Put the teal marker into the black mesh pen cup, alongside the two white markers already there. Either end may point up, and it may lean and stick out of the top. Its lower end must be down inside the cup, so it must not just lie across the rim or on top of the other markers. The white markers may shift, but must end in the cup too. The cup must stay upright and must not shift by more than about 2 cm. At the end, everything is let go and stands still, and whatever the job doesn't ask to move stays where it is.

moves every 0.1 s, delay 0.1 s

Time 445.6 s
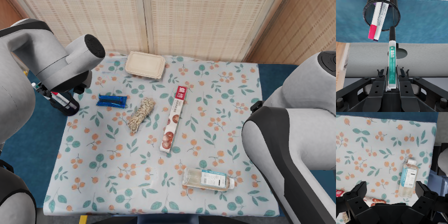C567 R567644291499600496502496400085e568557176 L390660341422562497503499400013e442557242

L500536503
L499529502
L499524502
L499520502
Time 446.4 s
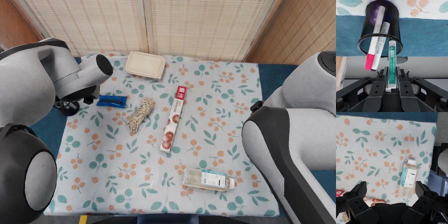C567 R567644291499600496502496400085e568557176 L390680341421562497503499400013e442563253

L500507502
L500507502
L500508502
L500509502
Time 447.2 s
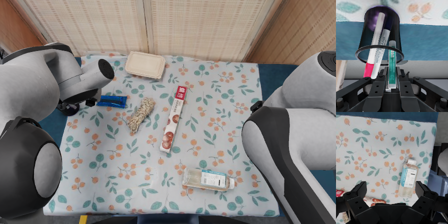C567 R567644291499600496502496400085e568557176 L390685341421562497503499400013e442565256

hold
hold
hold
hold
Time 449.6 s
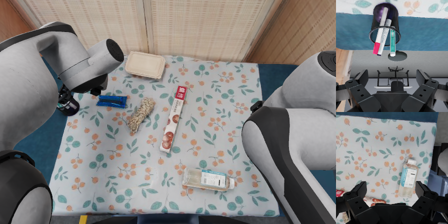C567 R567644291499600496502496400085e568557176 L402664342421562497503499400085e445558245

hold
hold
hold
hold
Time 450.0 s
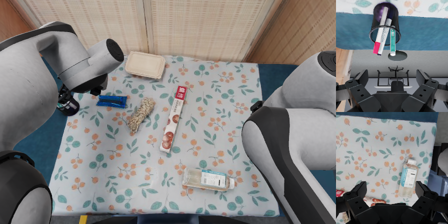C567 R567644291499600496502496400085e568557176 L402664342421562497503499400085e445558245

hold
hold
hold
hold
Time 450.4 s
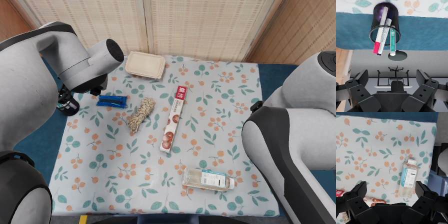C567 R567644291499600496502496400085e568557176 L402664342421562497503499400085e445558245

hold
hold
hold
hold
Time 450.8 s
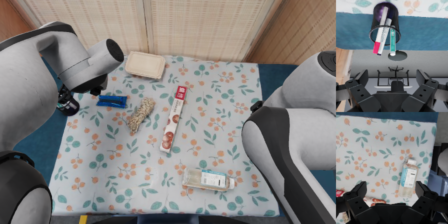C567 R567644291499600496502496400085e568557176 L402664342421562497503499400085e445558245

done
